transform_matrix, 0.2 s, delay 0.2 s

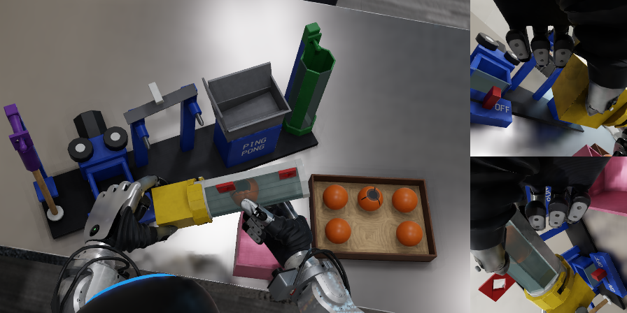R 268 -170 142, 64 51 58, -76 27 60, 46, tips 8 -74 140, 8 -138 138, 15 -88 86, 26 -93 78, 38 -100 70. L 290 -68 120, -6 -88 -47, 98 -14 13, 48, tips 1 73 132, 2 140 132, 11 95 81, 26 99 78, 41 103 69. Camera 2 12 865, 40 -24 -89, -34 -94 9
right matrix: -0.149 -0.756 0.637 0.268 0.815 0.271 0.512 -0.170 -0.560 0.595 0.576 0.142; gripper: 0.046; thumb: 0.008 -0.074 0.140; index: 0.008 -0.138 0.138; middle: 0.015 -0.088 0.086; ring: 0.026 -0.093 0.078; little: 0.038 -0.100 0.070
left matrix: 0.177 0.982 -0.064 0.290 0.449 -0.138 -0.883 -0.068 -0.876 0.128 -0.465 0.120; gripper: 0.048; thumb: 0.001 0.073 0.132; index: 0.002 0.140 0.132; middle: 0.011 0.095 0.081; ring: 0.026 0.099 0.078; little: 0.041 0.103 0.069

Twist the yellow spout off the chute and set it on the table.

right gripper: 0.000; thumb: 0.008 -0.073 0.140
left matrix: 0.029 0.980 -0.198 0.290 0.478 -0.187 -0.858 -0.068 -0.878 -0.070 -0.473 0.121; gripper: 0.000; index: 0.002 0.139 0.132
